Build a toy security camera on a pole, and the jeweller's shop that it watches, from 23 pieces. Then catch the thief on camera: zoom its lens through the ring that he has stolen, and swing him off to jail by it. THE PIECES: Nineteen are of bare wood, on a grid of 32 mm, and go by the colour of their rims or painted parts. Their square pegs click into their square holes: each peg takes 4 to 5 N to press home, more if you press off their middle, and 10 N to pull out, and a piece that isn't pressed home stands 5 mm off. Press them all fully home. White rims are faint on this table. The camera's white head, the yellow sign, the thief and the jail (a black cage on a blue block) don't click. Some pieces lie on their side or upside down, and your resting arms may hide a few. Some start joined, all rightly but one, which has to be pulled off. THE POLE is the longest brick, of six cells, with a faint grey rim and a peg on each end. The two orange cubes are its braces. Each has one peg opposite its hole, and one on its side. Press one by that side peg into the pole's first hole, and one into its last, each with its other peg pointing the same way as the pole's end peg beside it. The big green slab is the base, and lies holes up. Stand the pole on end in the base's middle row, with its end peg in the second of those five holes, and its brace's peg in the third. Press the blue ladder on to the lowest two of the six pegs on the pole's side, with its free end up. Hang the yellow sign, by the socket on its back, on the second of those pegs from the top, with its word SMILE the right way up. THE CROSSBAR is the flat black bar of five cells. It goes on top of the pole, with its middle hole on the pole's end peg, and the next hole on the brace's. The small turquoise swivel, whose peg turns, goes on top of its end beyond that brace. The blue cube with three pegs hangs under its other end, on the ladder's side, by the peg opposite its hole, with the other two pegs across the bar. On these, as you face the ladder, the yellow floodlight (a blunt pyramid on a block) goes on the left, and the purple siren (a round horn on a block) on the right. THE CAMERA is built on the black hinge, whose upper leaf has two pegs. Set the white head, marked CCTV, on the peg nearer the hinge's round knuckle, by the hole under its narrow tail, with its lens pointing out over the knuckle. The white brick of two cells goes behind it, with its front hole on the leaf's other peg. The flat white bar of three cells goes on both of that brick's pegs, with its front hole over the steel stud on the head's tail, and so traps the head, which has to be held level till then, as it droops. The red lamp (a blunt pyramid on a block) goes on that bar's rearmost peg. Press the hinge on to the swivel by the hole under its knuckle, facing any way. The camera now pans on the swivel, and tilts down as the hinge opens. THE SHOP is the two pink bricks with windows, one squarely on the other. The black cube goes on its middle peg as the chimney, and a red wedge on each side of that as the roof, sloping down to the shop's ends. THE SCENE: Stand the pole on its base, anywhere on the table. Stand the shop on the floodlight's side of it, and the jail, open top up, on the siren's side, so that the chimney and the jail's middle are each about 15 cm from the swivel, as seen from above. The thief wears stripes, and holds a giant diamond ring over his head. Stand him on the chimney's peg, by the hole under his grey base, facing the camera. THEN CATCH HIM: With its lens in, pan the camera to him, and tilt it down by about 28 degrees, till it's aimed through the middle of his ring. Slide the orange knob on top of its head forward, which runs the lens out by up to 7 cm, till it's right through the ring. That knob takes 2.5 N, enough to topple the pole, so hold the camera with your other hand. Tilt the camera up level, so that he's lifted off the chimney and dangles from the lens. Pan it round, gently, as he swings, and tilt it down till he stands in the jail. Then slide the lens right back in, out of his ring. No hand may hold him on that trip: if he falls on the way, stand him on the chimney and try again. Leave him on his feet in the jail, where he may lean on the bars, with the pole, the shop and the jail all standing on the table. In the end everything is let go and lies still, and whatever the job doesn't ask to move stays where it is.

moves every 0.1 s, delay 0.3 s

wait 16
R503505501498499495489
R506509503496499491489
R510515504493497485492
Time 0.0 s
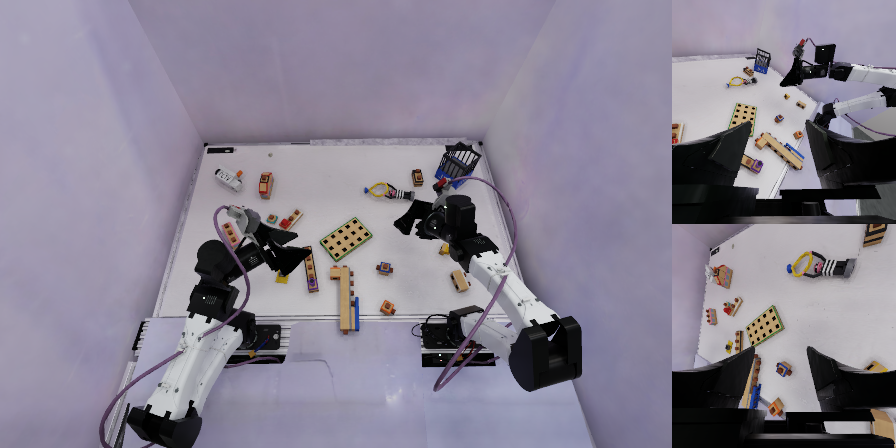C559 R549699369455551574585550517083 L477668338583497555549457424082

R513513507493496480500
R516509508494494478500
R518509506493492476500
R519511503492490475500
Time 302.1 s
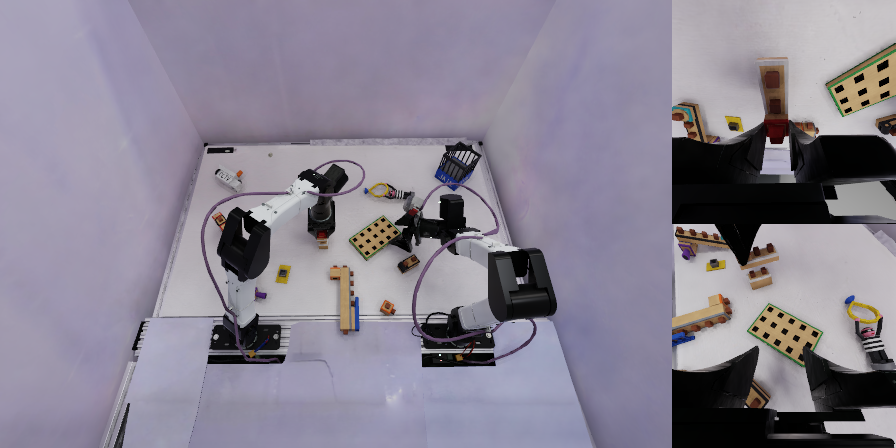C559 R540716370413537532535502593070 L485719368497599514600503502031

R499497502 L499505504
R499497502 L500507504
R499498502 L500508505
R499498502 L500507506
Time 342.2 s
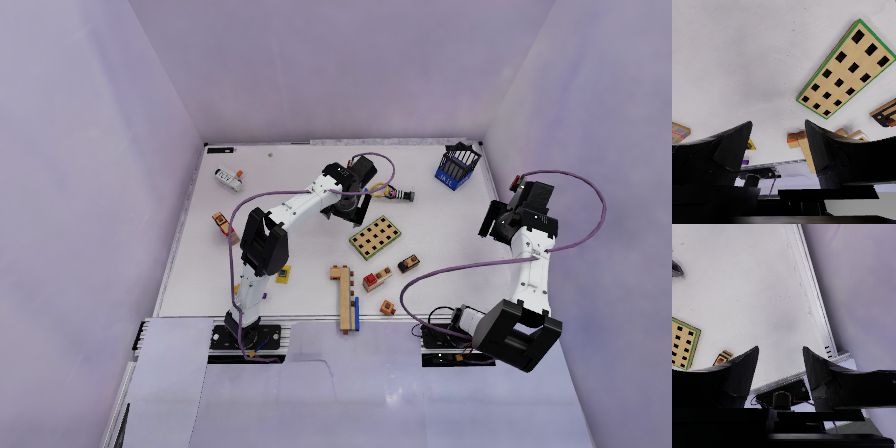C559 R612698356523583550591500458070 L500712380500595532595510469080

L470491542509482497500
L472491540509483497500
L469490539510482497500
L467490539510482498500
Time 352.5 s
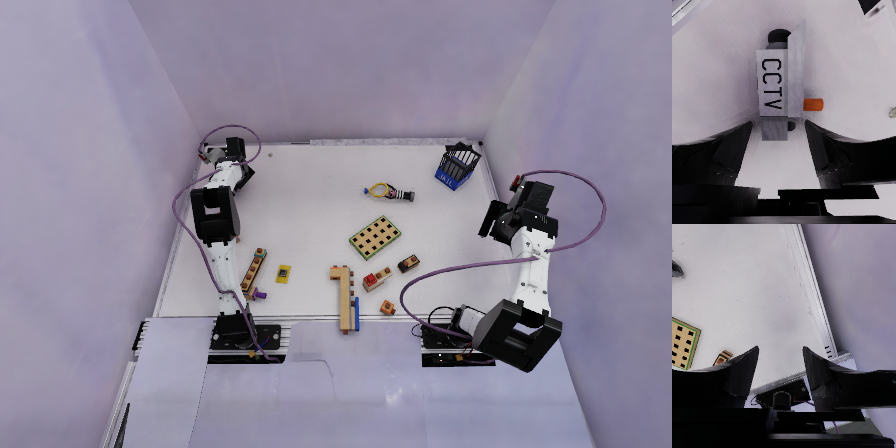C559 R612698356523583550591500458070 L399734431450577540555492583080

L501497502502500500460
L501497502502500500460
L501497502502500500460
L501498500501500500460
L501498500501500500460
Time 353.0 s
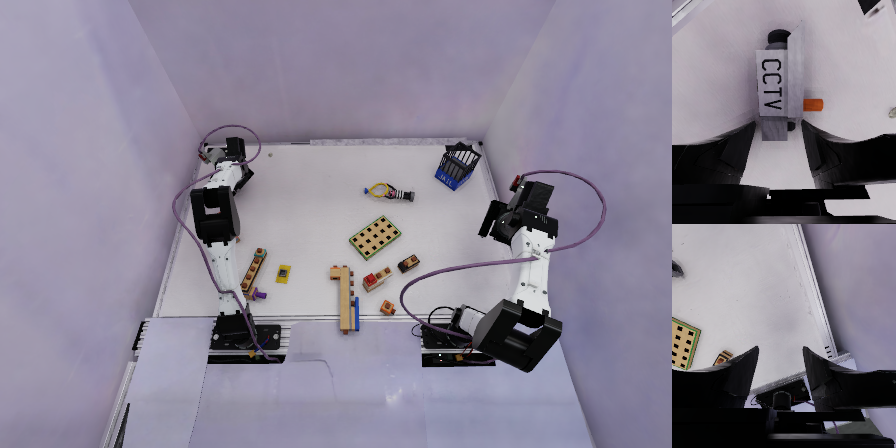C559 R612698356523583550591500458070 L399734431450577540555492583070

L501498500501500500460
L501498500
L501498500
L501498499
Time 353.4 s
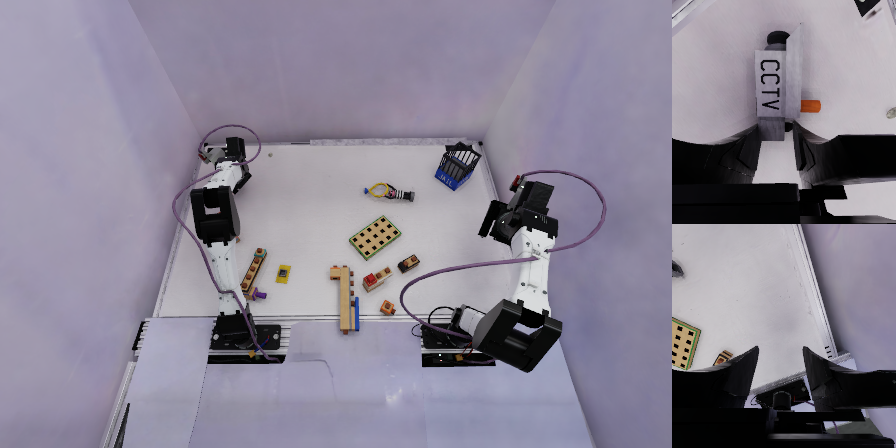C559 R612698356523583550591500458070 L399734431450576541555492583043

L501498499
L501498499
L502498499
L501498499
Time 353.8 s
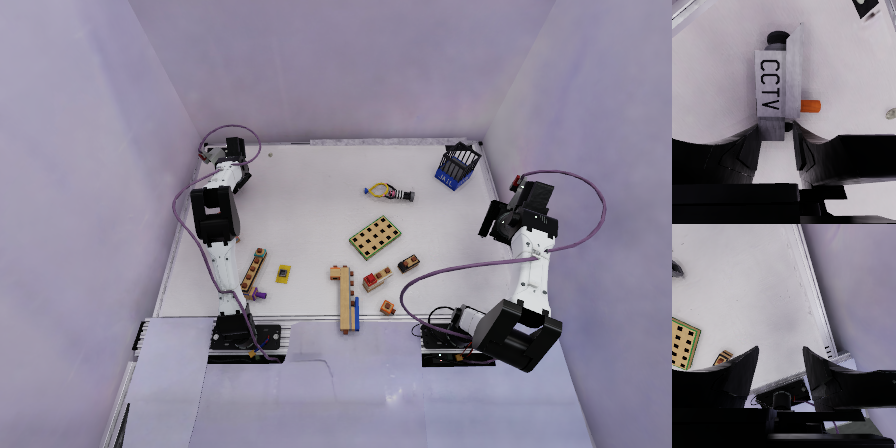C559 R612698356523583550591500458070 L399734432450576541555491583043

L501498499
L501498499
L501498499
L502498499
L501498499
L501498499
L501498499
L502498499
L501498499
L501498499
L501498499
L501498499
L501498499
L501486500
L501474501
L502460501
L503445502
L503439506503501500490
L516442507505504499490
L530450505506506497490
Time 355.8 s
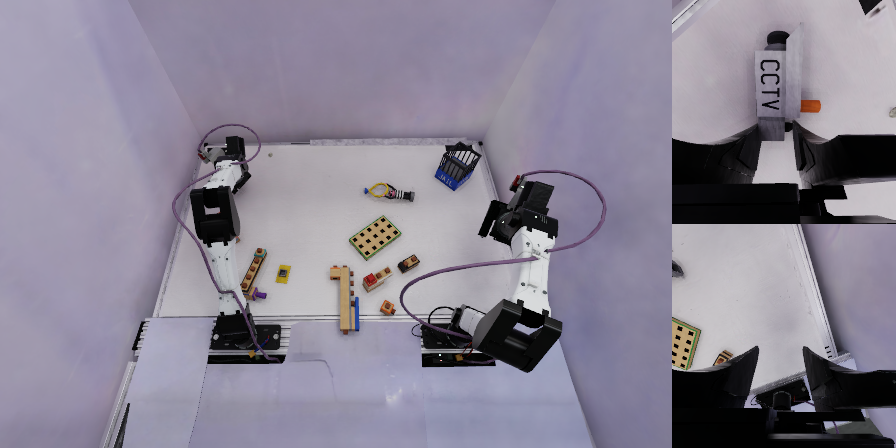C559 R612698356523583550591500458070 L399732430450577539555494583043

L541454504507508496490
L551456507509510495490
L559460509511511494490
L561467507511511493490
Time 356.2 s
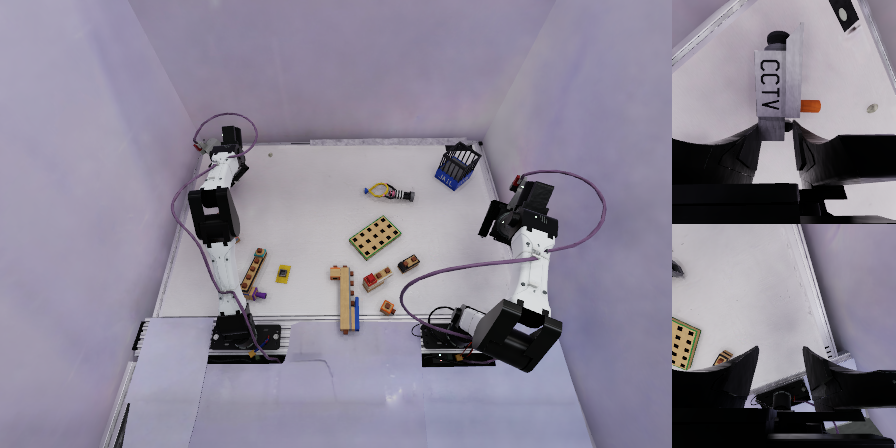C559 R612698356523583550591500458070 L400723431451578539556493583043

L545474507510508493490
L543476508510508493490
L544475508511508492490
L551473507512509492490
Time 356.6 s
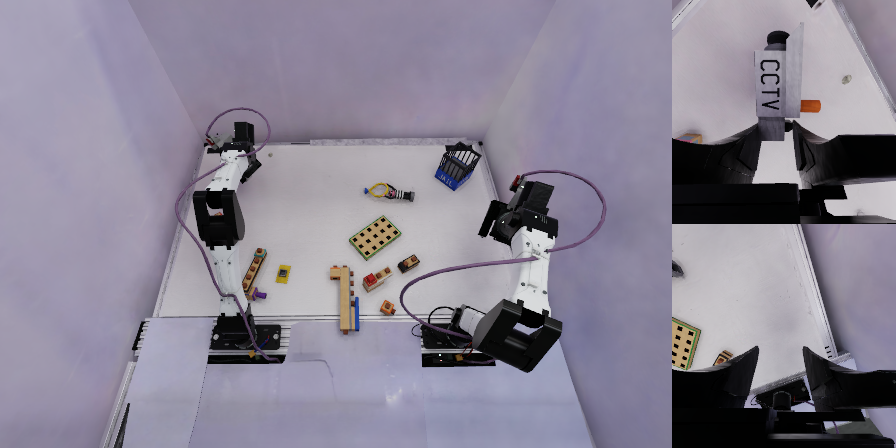C559 R612698356523583550591500458070 L415718431458578547564488576043

L543471508512507493490
L549468508513508492490
L550469506513509491490
L554470502513509490490
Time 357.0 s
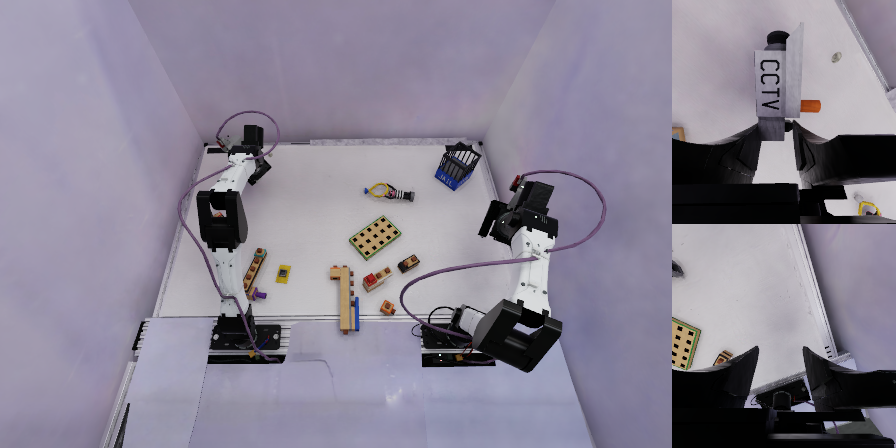C559 R612698356523583550591500458070 L425719430465579551568484571043

L543471504512507492490
R494499508501498502512 L547470504512508491490
R487497515502496505512 L548470503512509491490
R482495523503495507509 L553471498512510490490
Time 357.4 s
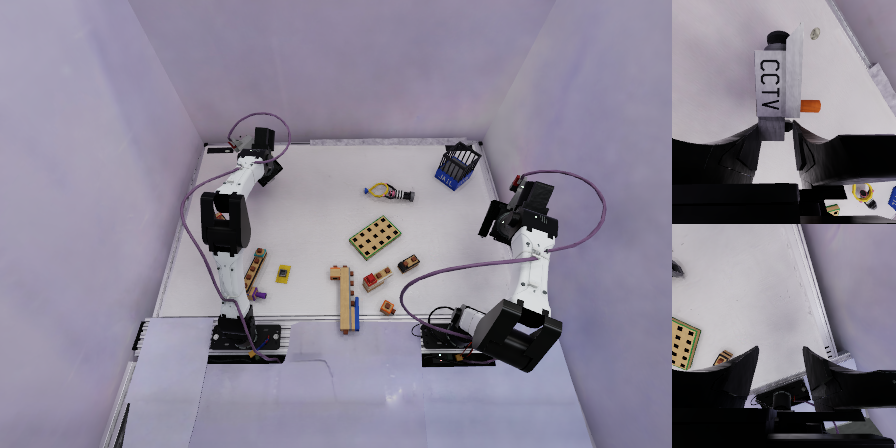C559 R612698356523583550591500458070 L436718428474578556572478565043

R484496521503496506500 L545471500511508491490
R477496525504495509500 L548470499511509490490
R471494528504494511500 L548469498512509490490
R465491536506492513500 L553471493511510489490
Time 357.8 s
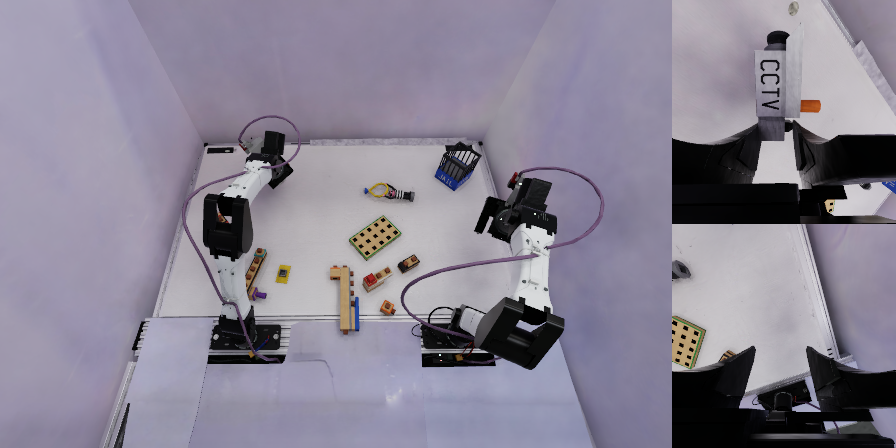C559 R610697358521583551592501460081 L446717427481578560575473560043

R472493530505494511500 L544471496510508490490
R469494528504494512500 L546470495511509489490
R466493529504494513500 L546470493511509489490
R459491534505492514500 L550472488510511488490
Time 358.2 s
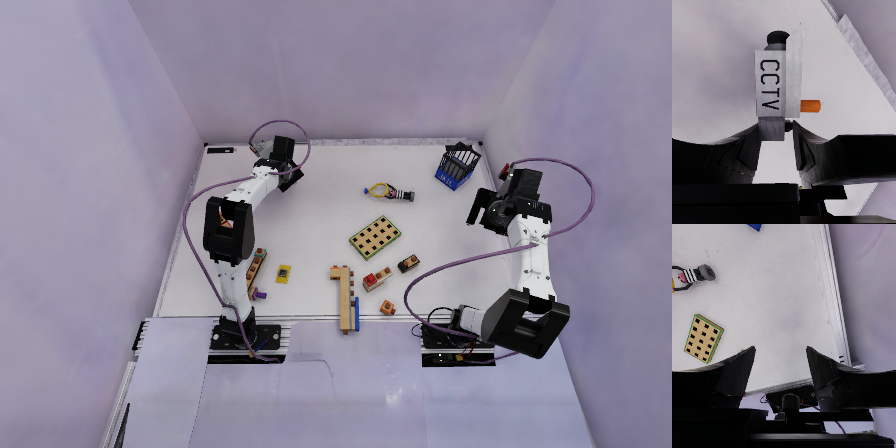C559 R603696366511583554594510466081 L458716422491576564579466552043

R465493528504493512500 L543471493510509490490
R464494526503493513500 L547470491510510489490
R462492526503493513500 L547470488510510488490
R455491529503492515500 L549471483509511487490
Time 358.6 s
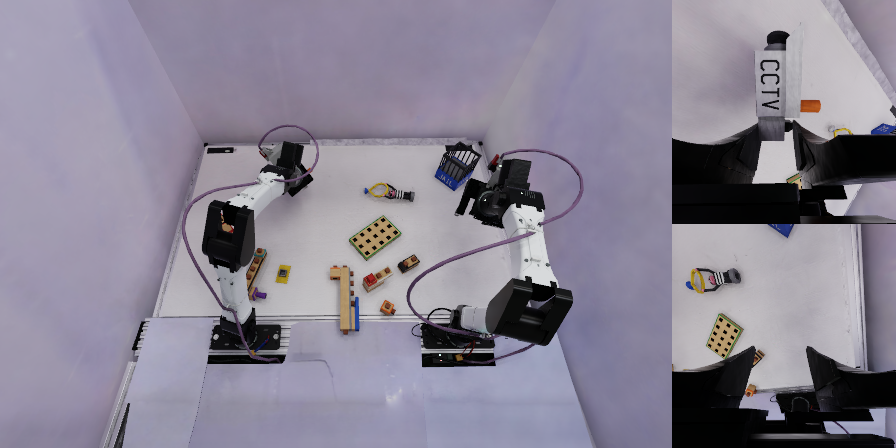C559 R594695373500583556594519472081 L468715417500575566580460545043

R462493523503493512500 L543471488509509489490
R461493521502493513500 L543470488509510488490
R459492521501493513500 L542471486509510488490
R452491524501492515500 L544473480508511487490
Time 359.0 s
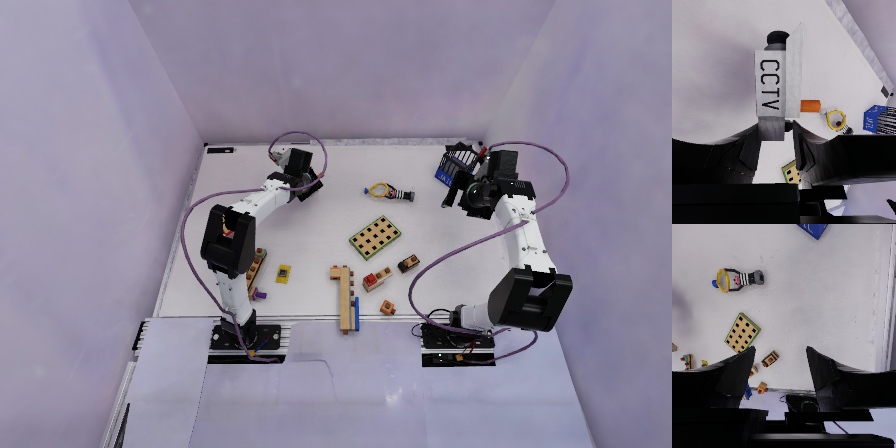C559 R584693379488581557593529478081 L478714411510573567581455537043

R459493519501493513500 L539472485507509489490
R458495516500493513500 L539471486508509488490
R456493515499493513500 L537471486508509488490
R449491517499491515500 L538473481507510488490
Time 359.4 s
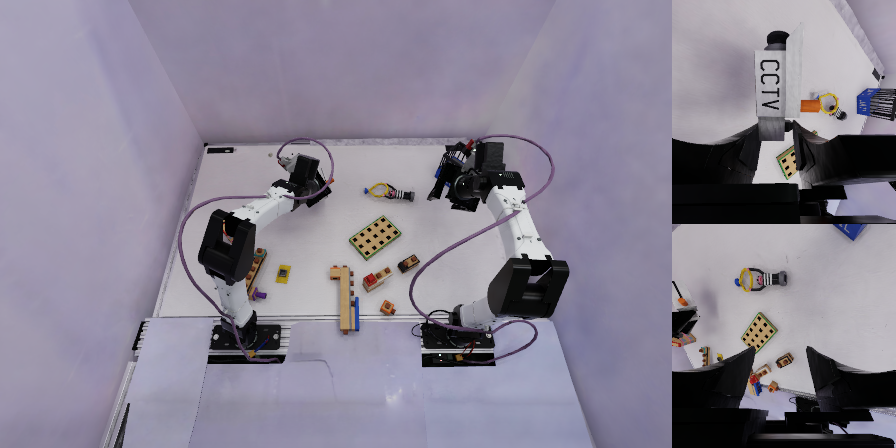C559 R573692384477580556591538484081 L486714405519571567581450529043

R457493514499492513500 L534473485507508489490
R457495511498492513500 L535472485507509489490
R455494509498493513500 L533473485507508489490
R447492510497491514500 L533474481506509488490
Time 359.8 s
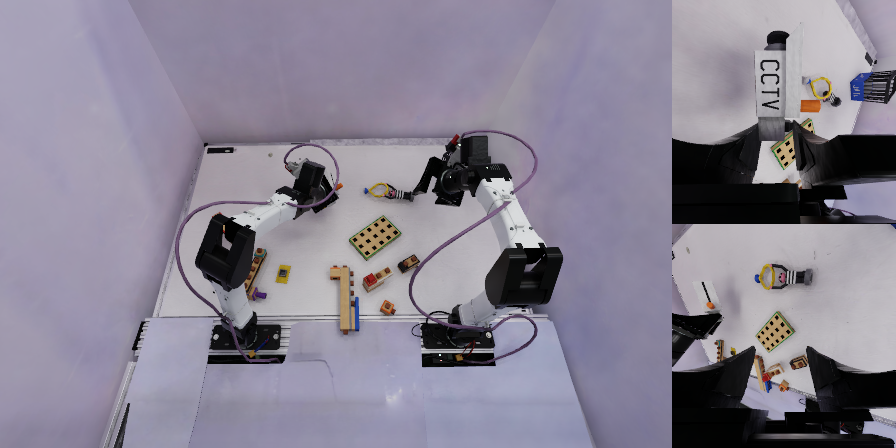C559 R562691388466578552588546489081 L493713399528569566581446523043

R442493507496490515500 L534474479506510488490
R443493506496490515500 L534473479506510488490
R451495504496491514500 L531472483506509488490
R451495502495491513500 L529473484506508489490
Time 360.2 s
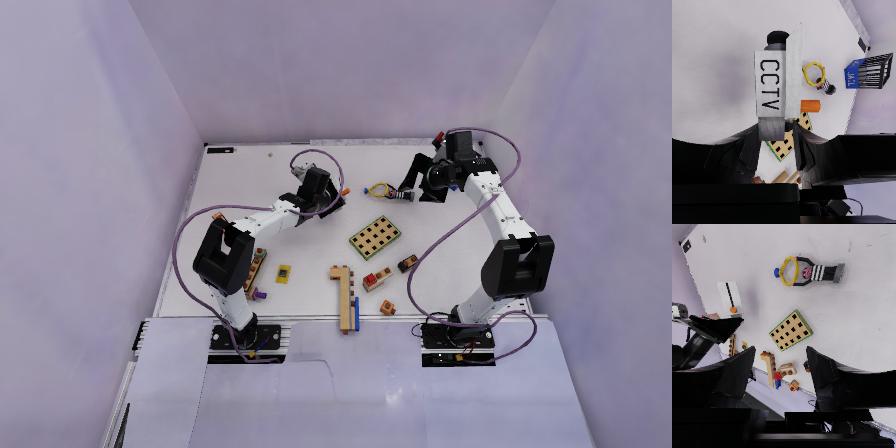C559 R550690390455576548584554493081 L498712393534568565580442518043

R451495502495492513500 L528474485506508489490
R460495502496493511500 L524475488506506490490
R463500501497494510500 L523475490505506490490
R468502503497495508500 L521475492505505491490
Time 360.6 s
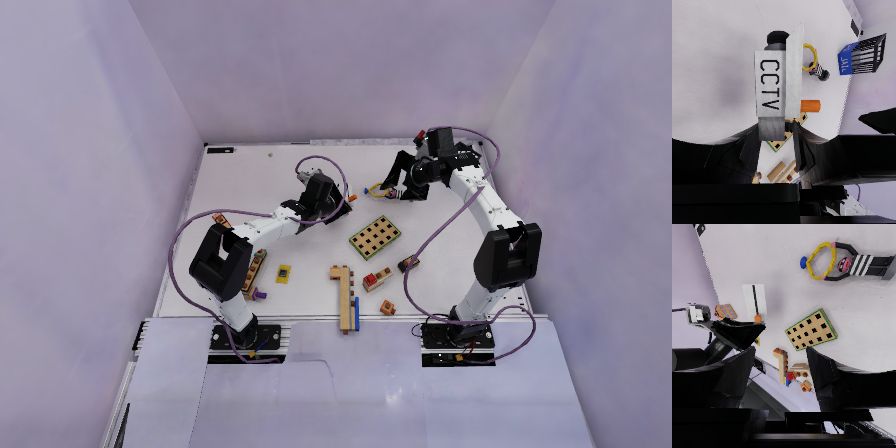C559 R537689391445573540579561496081 L503711387542565563578438512043

R470503505498495507500 L520475493505505491490
R472505505499496506500 L519476495505505492490
R476506505499496506500 L517476497505504492490
R480505505500497505500 L516477499505504492490
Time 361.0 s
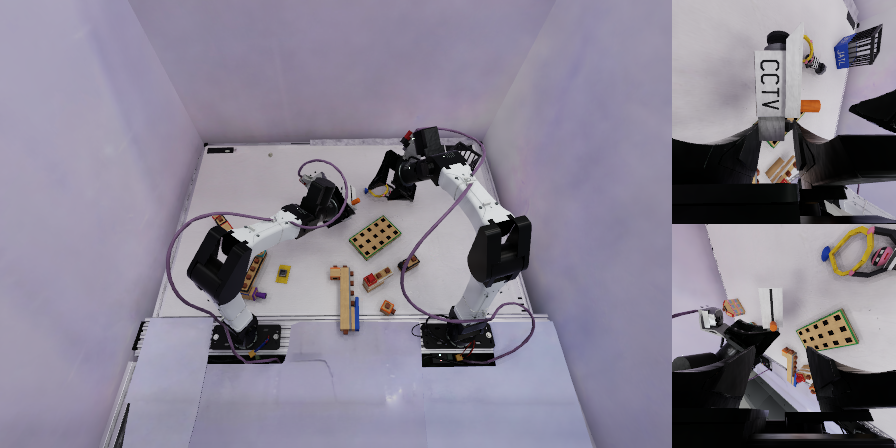C559 R529690391440571536575566497081 L505711384545564562577437510043

R482505504500497504500 L515477499505503493490
R485505503500497504500 L515477499504503493490
R485505503500497504500 L514477499504503493490
R486505503500498503500 L515477499504503493490
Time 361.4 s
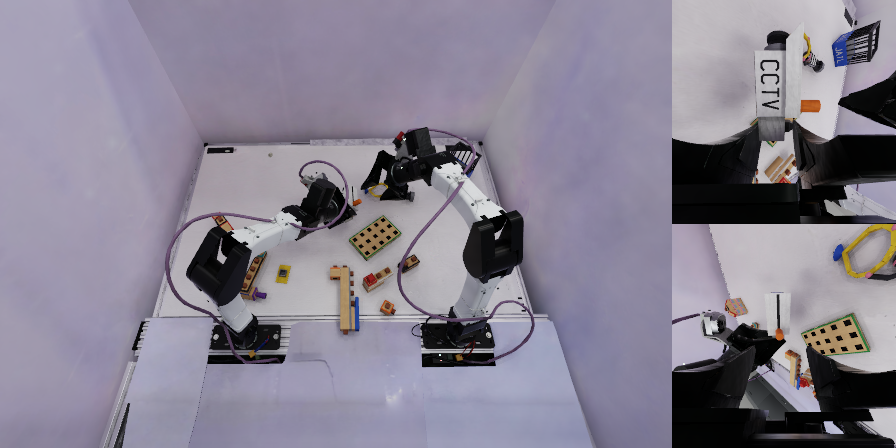C559 R523692393437570534574567497081 L506711383546563562576436509043

R485508503499498503500 L514477499504503493490
R486508502499498503500 L514477499504503493490
R489506501499498502500 L514477499505503493490
R491505501 L514477499505503493490
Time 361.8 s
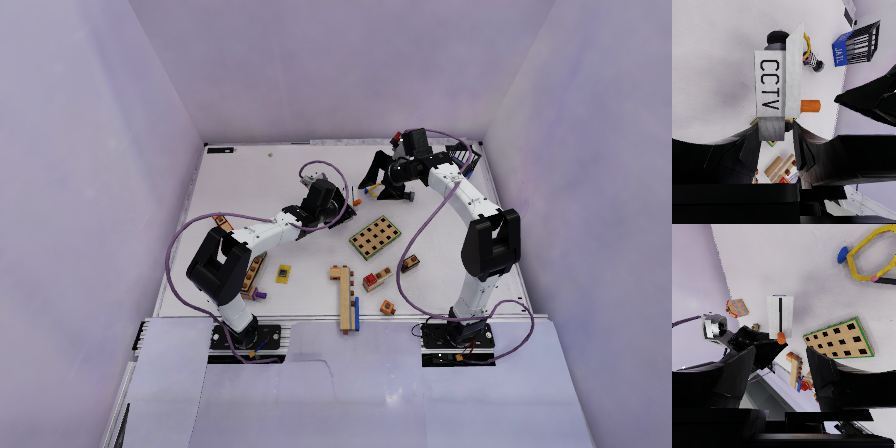C559 R521693394437569534573568498081 L507711383546563562576436509043

R493504500 L514477499505503493490
R493504500 L514477499504503493490
R493504500 L515477500504503493490
R493504501 L513478500504503494490
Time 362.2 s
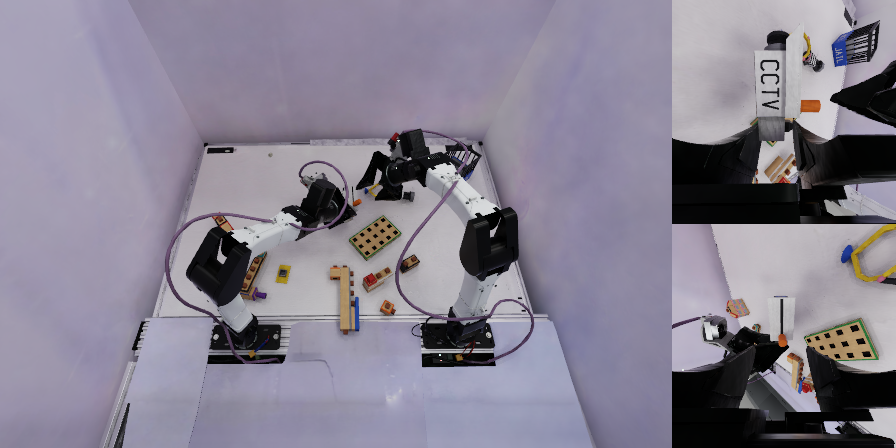C559 R520694394436569534573568498081 L507711383546563562576436509043

R493504500 L512481501504503495490
R493504500 L511482501504502495490
R494502500 L511482501504502495490
R494501500 L511482501504502495490
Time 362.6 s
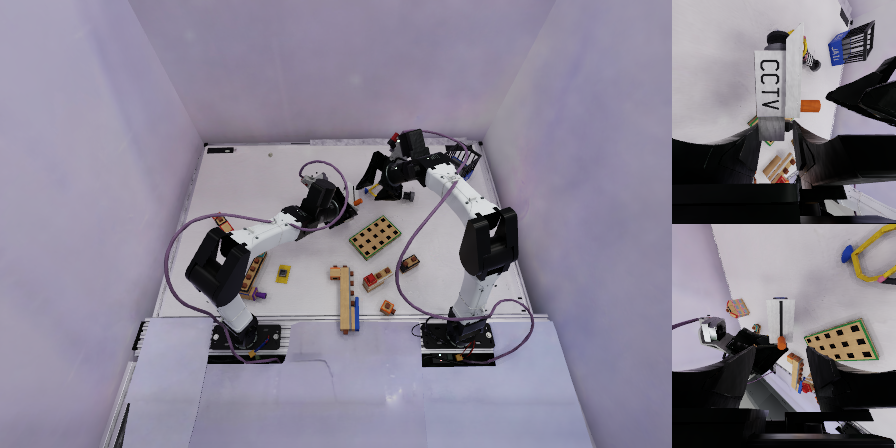C559 R520694394436569534573569498081 L507710383548562562575434508043

R495501500 L511482501504502495490
R495501500 L510483501503502495490
R495501500 L509484501503502496490
R495502500 L508486501503502496490
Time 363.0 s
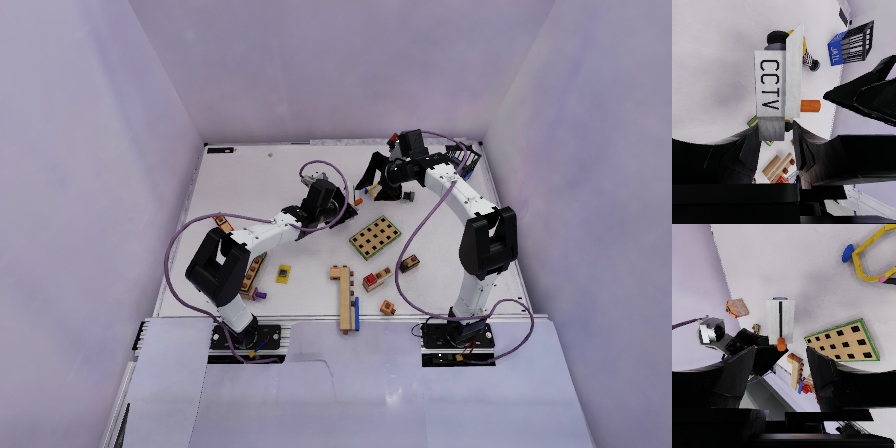C559 R519694394436569533573568498081 L508710383548562562575434508043

R495501500 L507487502503502497490
R495501500 L507487502502501497490
R495501500 L507487501502501497490
R495500500 L507487501502501497490
R495500500 L507487501502501497490
R496500500 L507487501502501497490
R496500500 L507487502502501497490
R496500500 L506488502502501497490
R496500500 L505488503502501497490
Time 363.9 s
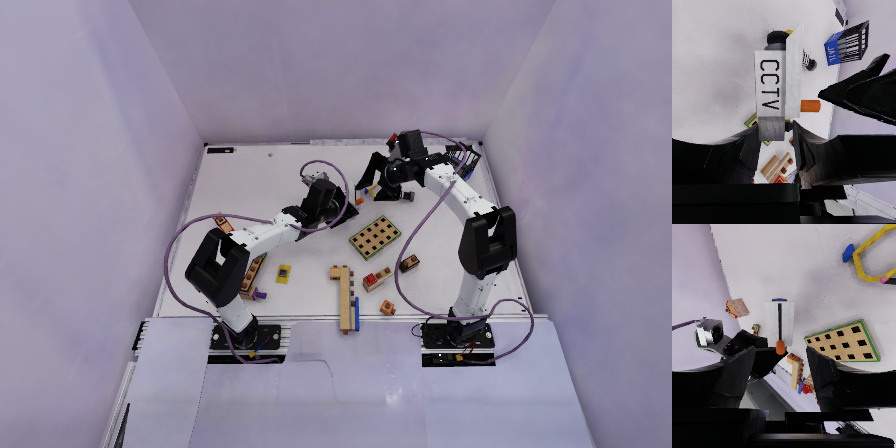C559 R519695394436569533573568498081 L508708382549561562574433507043

R496500500 L505489503502501498490
R496500500 L505489503503501498490
R496500499 L504489504503501498490
R497499499 L504489504503501498490
R498498499 L504489504502501498490
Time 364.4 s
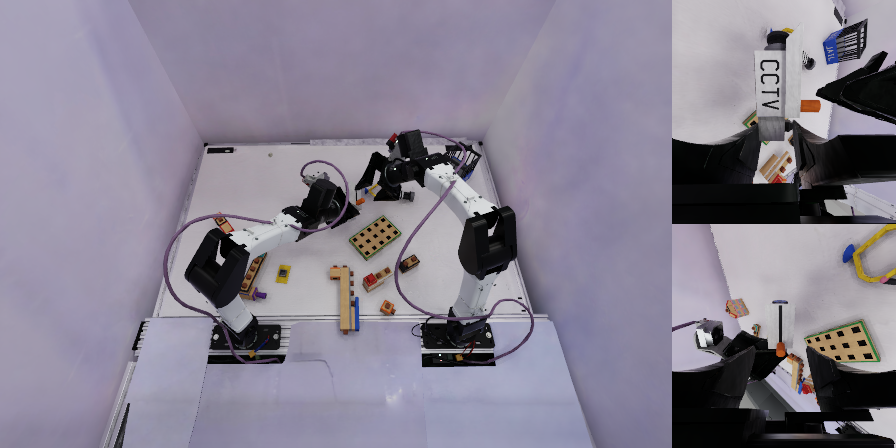C559 R519695394436569533573569498081 L509708382550560562573432506043

R499498499 L504490504502501498490
L504490504502501498490
R492507503499500503500 L504490504503500498490
R485515505499500505500 L504490504503500498490
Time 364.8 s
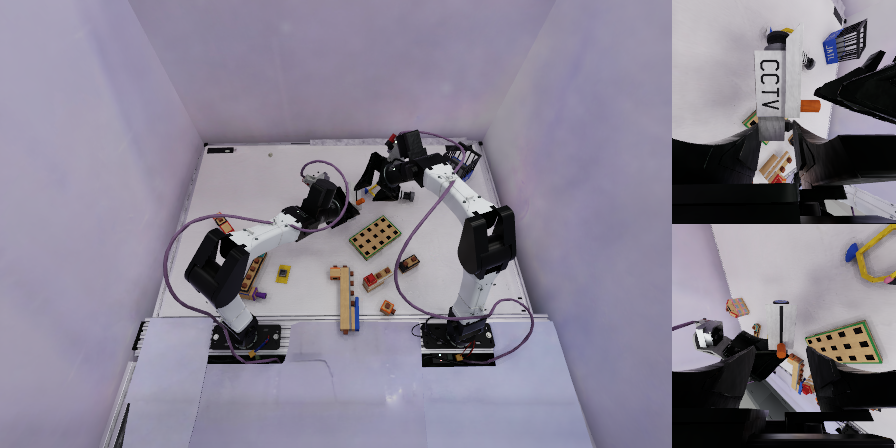C559 R518695394435569533572569498081 L509708382550560562573432506043

R485516505498500504500 L504490504503500498490
R485521503497500503500 L504490504502501498490
R487521502497500502500 L503491504
R488520502 L503491504
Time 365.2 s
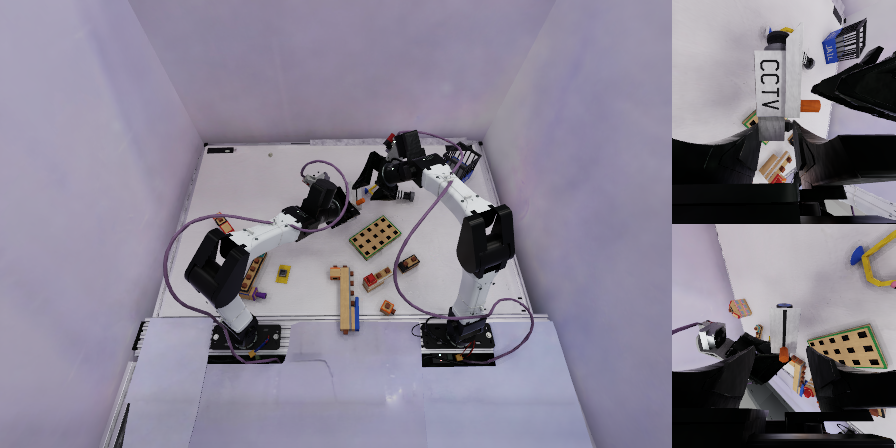C559 R516696395433567533570571499081 L509708382551560562573432506043

R492518500 L503491504
R493517499 L503491504
R495516499 L503491504
R495516499 L503491504
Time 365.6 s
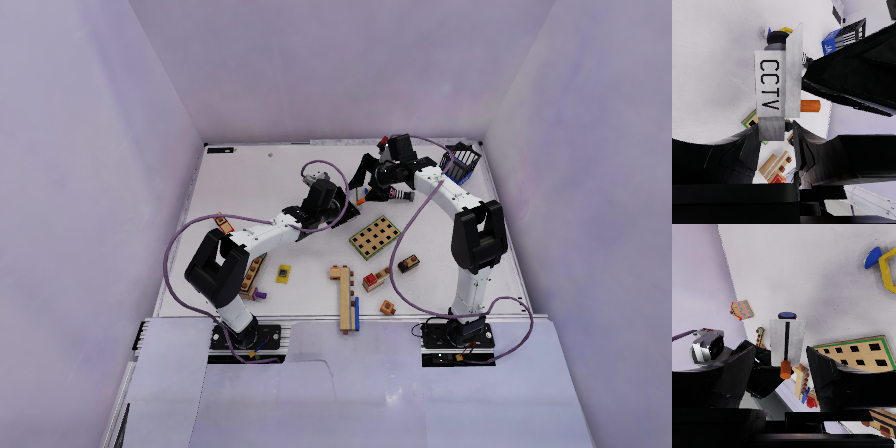C559 R511700397431565532568573499081 L509708382551560562573432506043

R496517499 L503491504
R498516498497501499500 L502492504
R499516499498502499500 L501495503
R498516499498502499500 L500498501
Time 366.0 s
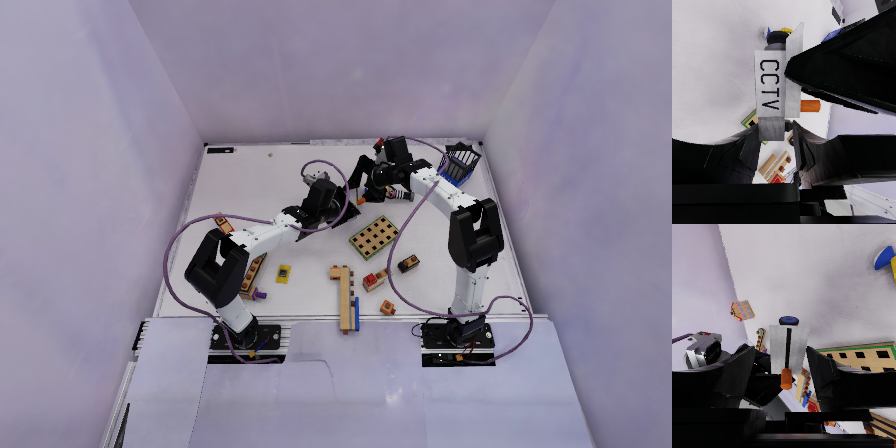C559 R508701398430564532568574499081 L510707382551559562573432506043

R499516498498501498500
R500515498498501498500
R502513498498501498500
R504511499498502498500
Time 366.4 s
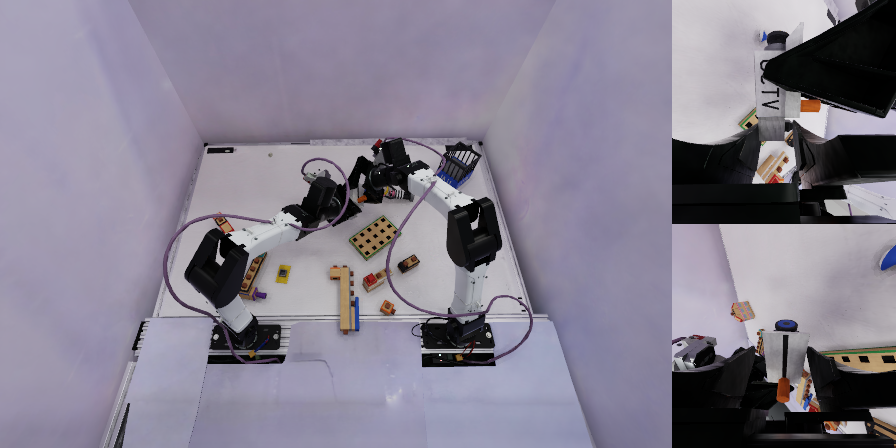C559 R507703398430564532567574499081 L510705383552558562572431505043

R504511499498502498500
R504511498498502498500
R504511498498501497500
R505511498498501497500
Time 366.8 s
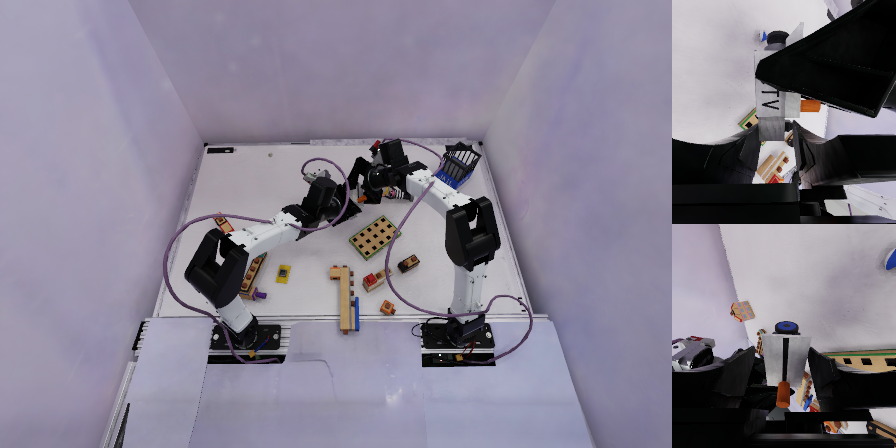C559 R506703398430564531567575499081 L510705383552558562572431505043

R505511498498501497500
R505511498498501497500
R505511498498501497500
R505511498498501497500
R504511498498501497500
R505510498498501497500
R505510498498501498500
R504509497499501498500
R505509497499501498500
R505509498499501498500
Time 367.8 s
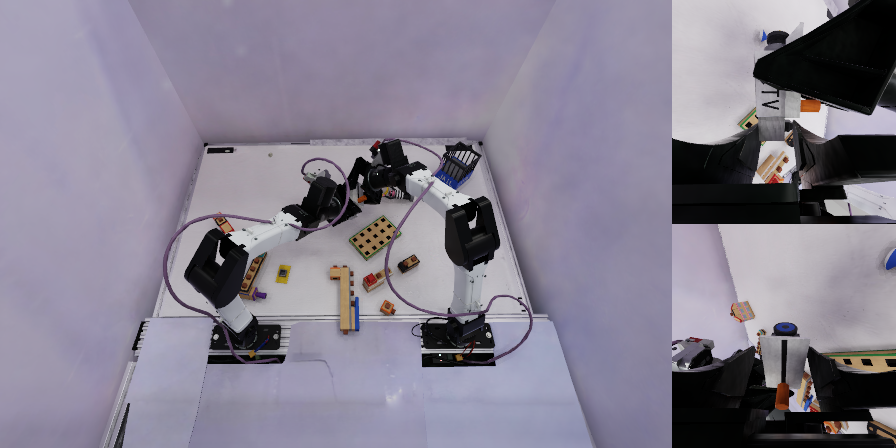C559 R506704398430564531567575498081 L510705383552558562572431504043

R504507498
R504506499
R504506499
R504506499
R504506499
